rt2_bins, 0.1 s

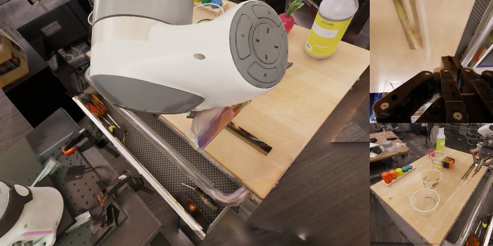R 431 -78 62, -2 64 -76, -100 0 3, 8. Camera 320 -372 451, 20 46 -86, 71 -68 -20

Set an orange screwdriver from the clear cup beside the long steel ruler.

0 128 128 125 128 128 129 254
